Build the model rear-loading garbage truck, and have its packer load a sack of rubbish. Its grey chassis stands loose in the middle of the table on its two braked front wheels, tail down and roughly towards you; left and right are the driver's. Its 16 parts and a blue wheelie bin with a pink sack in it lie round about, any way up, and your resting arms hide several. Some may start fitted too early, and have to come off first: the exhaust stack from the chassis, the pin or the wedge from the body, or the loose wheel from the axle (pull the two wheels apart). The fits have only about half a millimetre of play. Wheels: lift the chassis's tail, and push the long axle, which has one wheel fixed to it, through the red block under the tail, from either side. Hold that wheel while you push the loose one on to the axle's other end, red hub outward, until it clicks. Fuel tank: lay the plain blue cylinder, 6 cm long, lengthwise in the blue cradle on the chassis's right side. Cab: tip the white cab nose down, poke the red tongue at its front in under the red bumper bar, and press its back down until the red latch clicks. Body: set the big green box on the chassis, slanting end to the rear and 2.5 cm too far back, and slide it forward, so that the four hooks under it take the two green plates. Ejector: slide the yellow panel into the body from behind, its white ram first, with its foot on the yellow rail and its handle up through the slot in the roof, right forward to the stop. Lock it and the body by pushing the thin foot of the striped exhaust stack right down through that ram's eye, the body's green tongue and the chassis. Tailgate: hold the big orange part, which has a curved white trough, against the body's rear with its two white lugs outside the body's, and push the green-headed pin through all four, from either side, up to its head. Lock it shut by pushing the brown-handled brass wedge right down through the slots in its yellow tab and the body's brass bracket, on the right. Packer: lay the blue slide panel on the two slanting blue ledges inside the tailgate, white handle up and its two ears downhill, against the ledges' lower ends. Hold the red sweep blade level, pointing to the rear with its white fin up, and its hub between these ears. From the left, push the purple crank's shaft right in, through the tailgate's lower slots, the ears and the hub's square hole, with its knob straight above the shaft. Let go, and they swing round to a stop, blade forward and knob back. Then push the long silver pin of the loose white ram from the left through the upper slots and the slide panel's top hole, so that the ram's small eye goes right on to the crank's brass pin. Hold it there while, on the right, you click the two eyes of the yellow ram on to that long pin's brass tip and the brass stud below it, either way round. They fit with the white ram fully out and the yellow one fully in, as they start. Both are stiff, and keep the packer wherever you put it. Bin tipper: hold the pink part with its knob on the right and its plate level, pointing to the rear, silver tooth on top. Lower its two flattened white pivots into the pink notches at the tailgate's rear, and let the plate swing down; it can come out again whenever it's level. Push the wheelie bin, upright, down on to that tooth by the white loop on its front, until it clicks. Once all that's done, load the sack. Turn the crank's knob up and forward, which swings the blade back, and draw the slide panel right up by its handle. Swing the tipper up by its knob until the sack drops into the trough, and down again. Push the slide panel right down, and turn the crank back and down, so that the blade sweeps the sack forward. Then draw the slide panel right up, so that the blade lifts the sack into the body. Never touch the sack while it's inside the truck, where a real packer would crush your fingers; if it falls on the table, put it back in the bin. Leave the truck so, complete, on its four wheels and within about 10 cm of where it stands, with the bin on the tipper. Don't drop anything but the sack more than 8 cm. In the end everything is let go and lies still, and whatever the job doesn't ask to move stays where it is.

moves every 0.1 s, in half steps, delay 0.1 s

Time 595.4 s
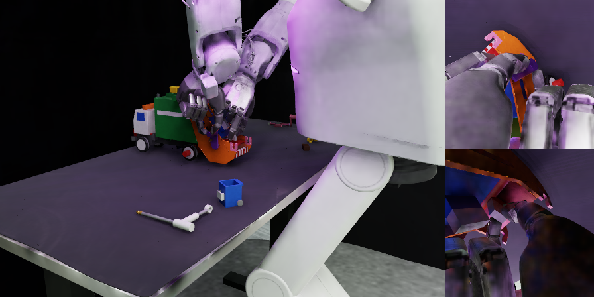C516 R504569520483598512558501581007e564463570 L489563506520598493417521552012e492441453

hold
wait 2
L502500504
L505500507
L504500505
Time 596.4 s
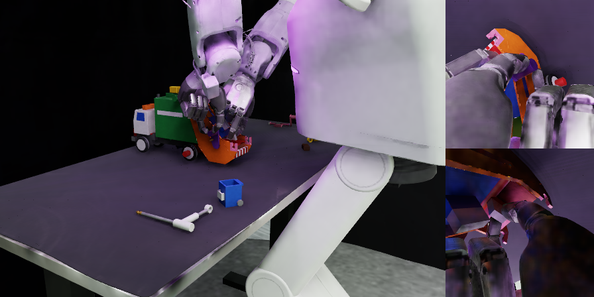C516 R504569520483598512558501581007e564463570 L490563507520598493417521552012e493441453

L500500500
hold
hold
hold
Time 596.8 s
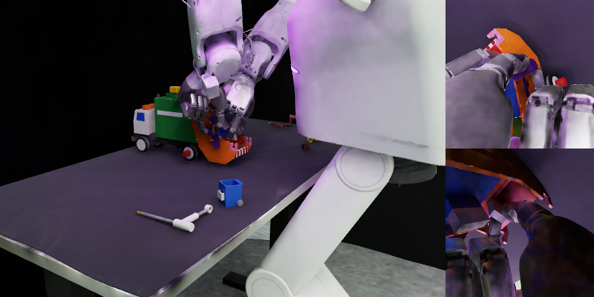C516 R504569520483598511558501581007e564463570 L490563508520598494417521552012e493441453

hold
L501500502
L502500504
hold
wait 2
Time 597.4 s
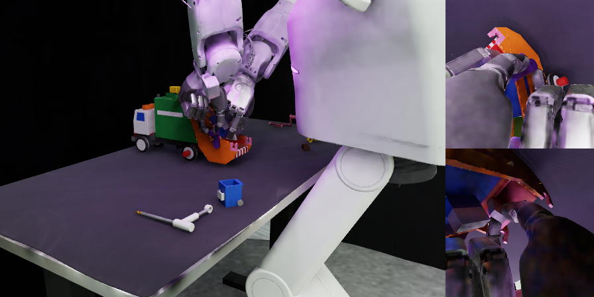C516 R504569520482598511558501581007e564463570 L490563508520598494417520552012e493441453

hold
R500500500500498500514
R500500500500498500513
R500500500500500500509
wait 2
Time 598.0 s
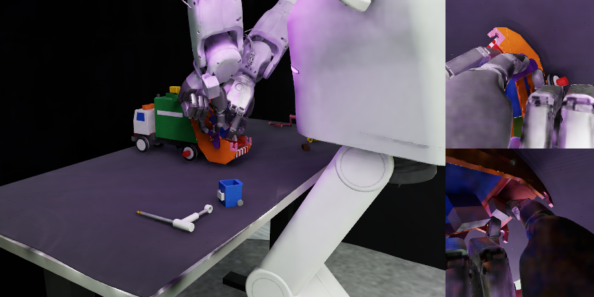C516 R504569520482598511558501582015e564462570 L490563508520598494417521552012e493441453

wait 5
R502486499
R504474498
R507458497
R511446495
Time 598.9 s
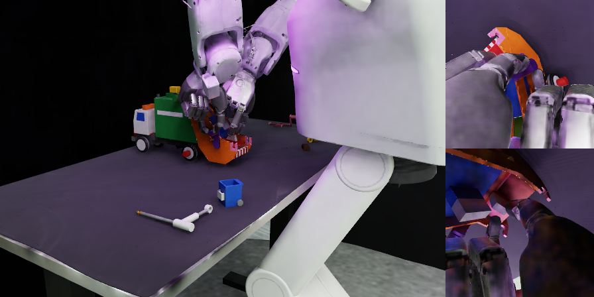C516 R505564519482598511558501582015e566459571 L490563508520598494417521552012e493441453

R504466498
R500492500
hold
hold
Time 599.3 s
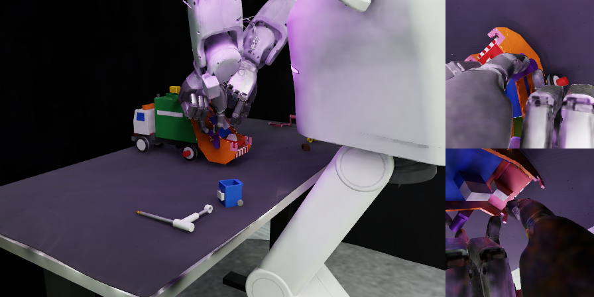C516 R506560519482598511558501582015e568456572 L490563508520598494417521552012e493441453

L504500498497500499490
L505500498497500497490
L507502495498500495490
L507502495
L505500496497500497490
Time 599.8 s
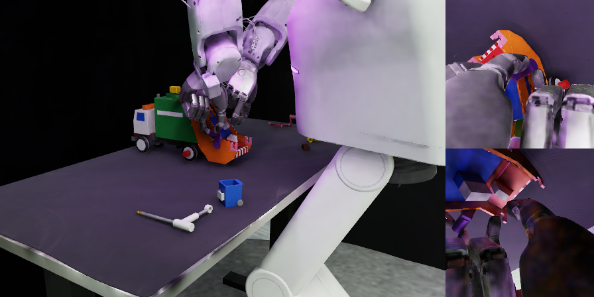C516 R506560519482598511558501582015e568456572 L491563507523597492418523552012e492441453

L505500496496500495490
L505502498498500495490
L505502498498500495490
L507502495
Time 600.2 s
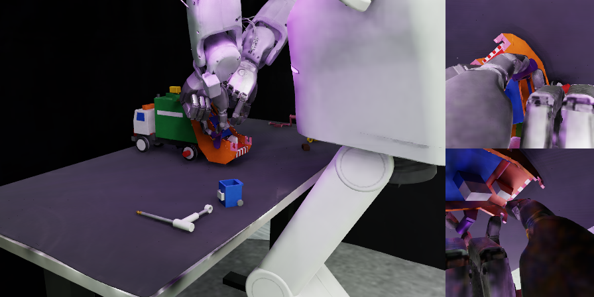C516 R506560519482598511558501582015e568456572 L492564507526596490419528551012e492441453

L507502495498500495490
L507504495498500495490
L505502498498500496490
hold
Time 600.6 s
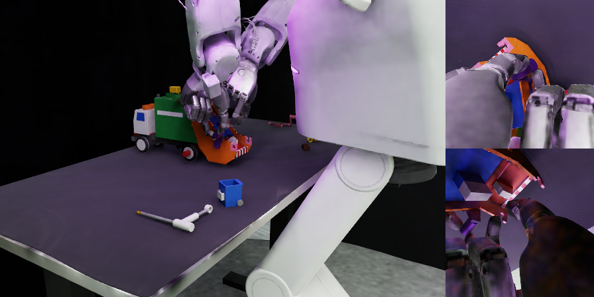C516 R506560519482598511558501582015e568456572 L493564506529595488419530551012e492442453

hold
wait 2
L500500500499500498521
L500500500500500500521
L500500500500500500516
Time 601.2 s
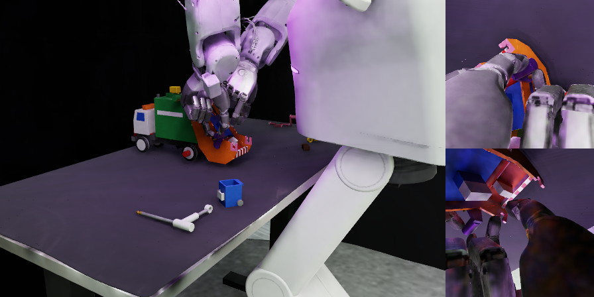C516 R506560519482598511558501582015e568456572 L494564506530595488420531551026e492442453

hold
hold
hold
hold
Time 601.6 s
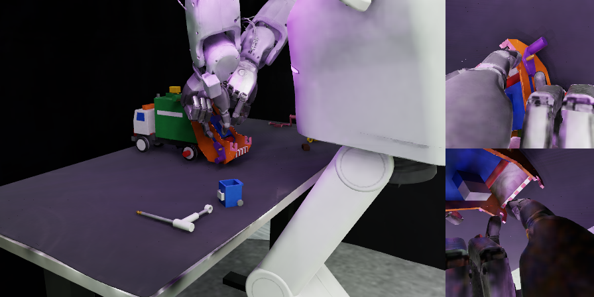C516 R506560519482598511558501582015e568456572 L494564506530595488420532551028e492442452

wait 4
L493500490500500500495
L488500479500500500495
L486500478
L488502477498498501500
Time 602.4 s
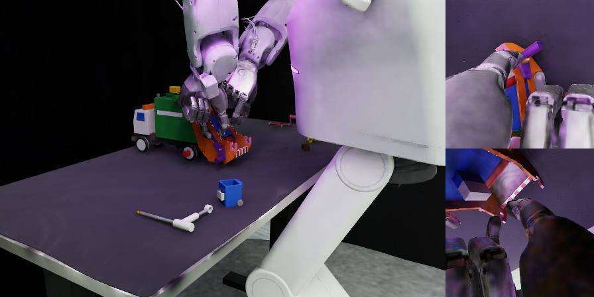C516 R506560519482598511558501582015e568456572 L492564503530595488420532551026e491441451

L489502474499494503500
L489500474499494503500
L489500474498494501500
L489502474498494501500
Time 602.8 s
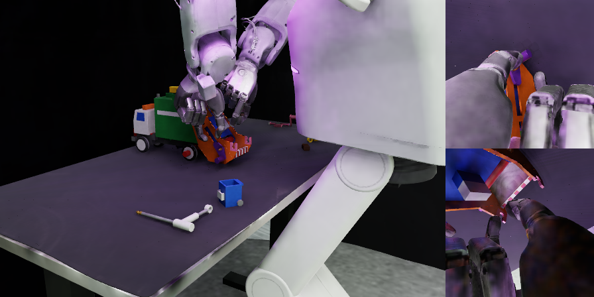C516 R506560519482598511558501582015e568456572 L489564497529595488418532547026e491440448

L491502480
L495502478497492503500
L498504475495486504500
L497504473495486504500
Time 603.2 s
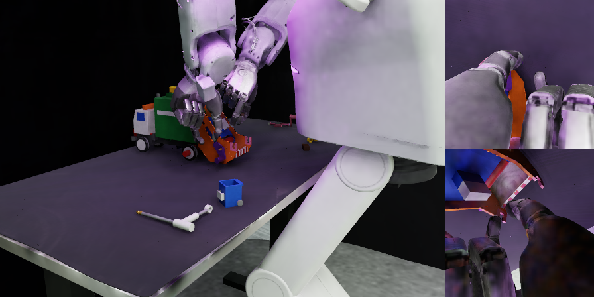C516 R506560519482598511558501582015e568456572 L488565492528595487414531541026e491439447

L497504473495486504500e512490512
L497504477496488502500e514488518
L497504477496488502500
L497504473495486504500
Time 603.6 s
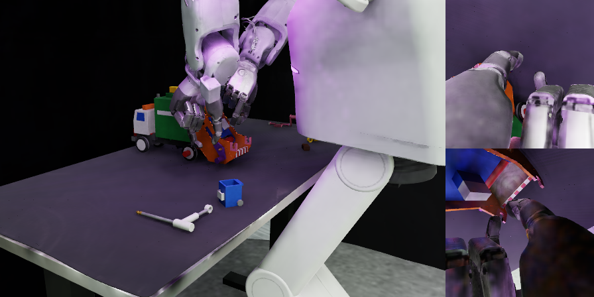C516 R506560519482598511558501582015e568456572 L488566487528595487410530531026e492438448

L497504473495486504500
L497504473495486504500
L497504477495488502500e513492519
L497504477495488502500e515492524
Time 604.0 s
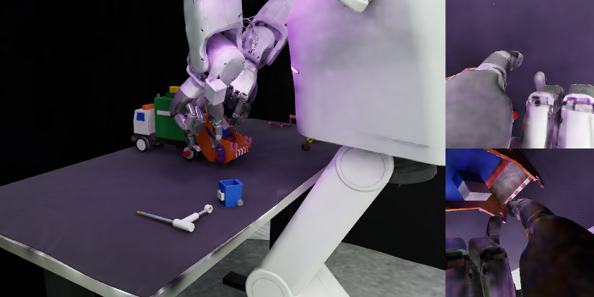C516 R506560519482598511558501582015e568456572 L487567481527595486407529520026e492438448

L495502474495486504500
L496504471495486504500
L497504473495486504500
L498504477496488502500e509498516
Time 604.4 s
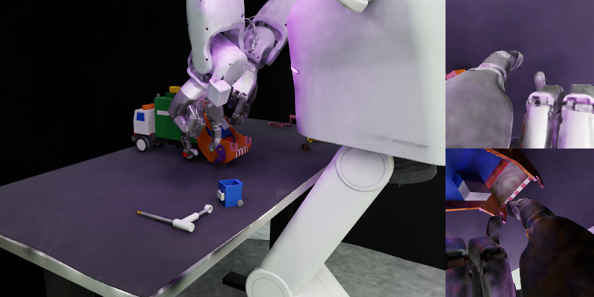C516 R506560519482598511558501582015e568456572 L486568476525596486404527510026e494437451

L498504477496488502500e511496519
L497504473495486504500
L496504471495486504500
L497504473495486504500
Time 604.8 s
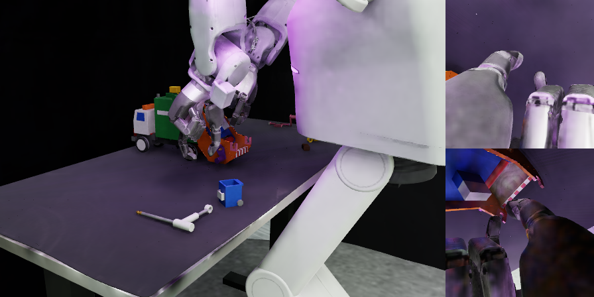C516 R506560519482598511558501582015e568456572 L486568470525596486403525500026e495437453

L498504477495488504500e506500515
L498504475495488502500e508500518
L497504473495486502500
L497506473495486504500
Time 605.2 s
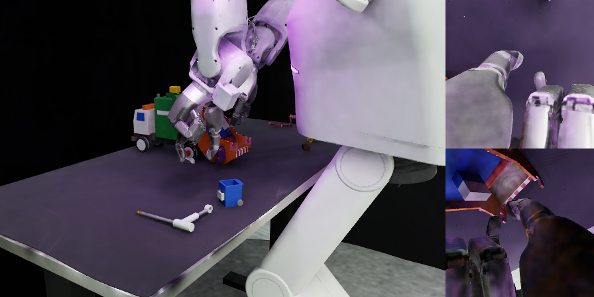C516 R506560519482598511558501582015e568456572 L485569465524596485403523489026e495437454

L497506473495486504500
L498504475496488502500
L498504475496488502500e506502515
L497504473495486504500e509504520
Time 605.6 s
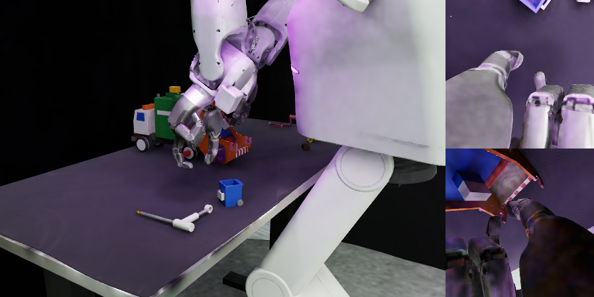C516 R506560519482598511558501582015e568456572 L484570460524596484404520479026e494439454

L497504473493486505500
L499504472495484502500
L498504477496488502500
L498504475495488504500e503506512
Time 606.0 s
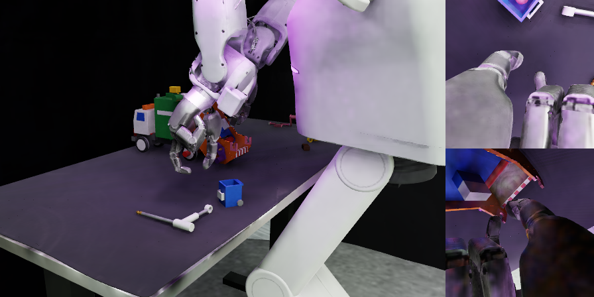C516 R506560519482598511558501582015e568456572 L484571454523596483407517469026e495440456

L497504473495486504500e505506515
L497504473495486502500
L496506471495486502500
L498504475495488504500
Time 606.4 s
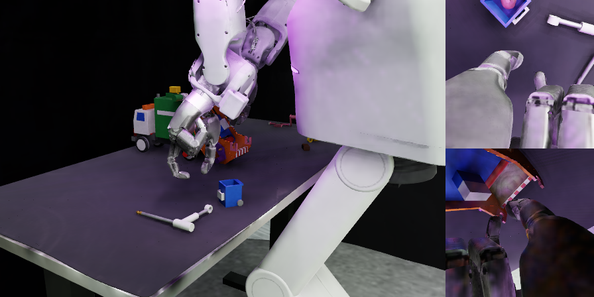C516 R506560519482598511558501582015e568456572 L483572449523596482410513458026e494441457

L498504477495488504500
L497504473495486504500e500508511
L496504471495484504500e503508512
L497504473495486502500
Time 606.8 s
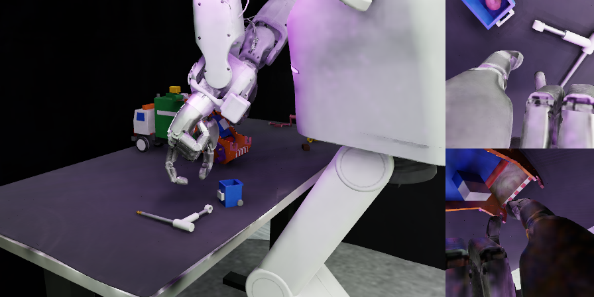C516 R506560519482598511558501582015e568456572 L483573443522596481415509449026e493443457

L498504477496488502500
L498504475497488503500
L497504473495486504500e500510509
L497506473495486502500e501510513
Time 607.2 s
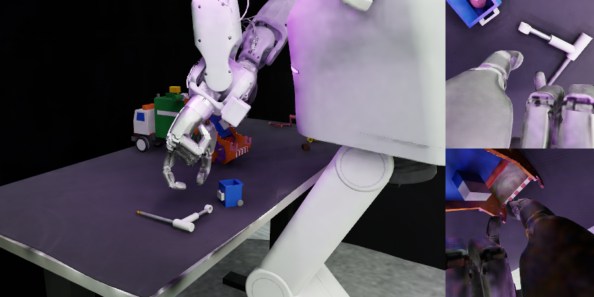C516 R506560519482598511558501582015e568456572 L482574438522596480420506440026e492444456

L497506473495486502500
L498504475495488504500
L497502477495488504500
L498504477495488502500
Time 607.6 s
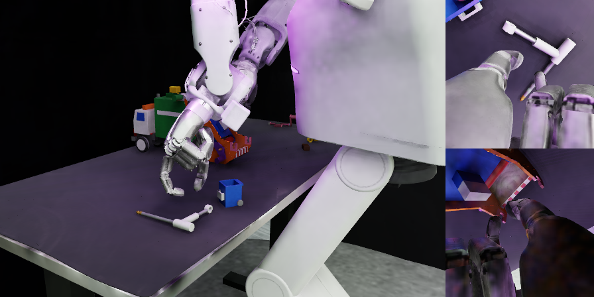C516 R506560519482598511558501582015e568456572 L482575433521595479426502433026e492446457

L498504477496488502500e502510510
L497502477496488502500e504508514
L496502482497492503500
L499504483497492503500
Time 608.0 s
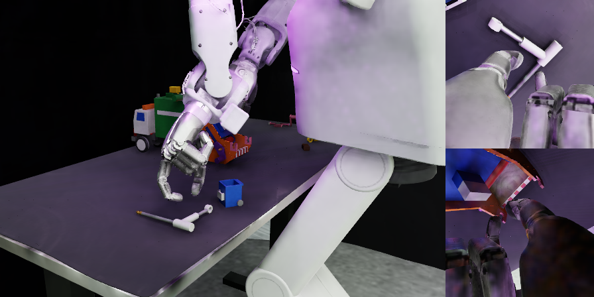C516 R506560519482598511558501582015e568456572 L481575428521595478431499427026e491448458

L499502487496494502500
L499502487498494501500
L499502487498494501500
L499502487496494502500e503506512
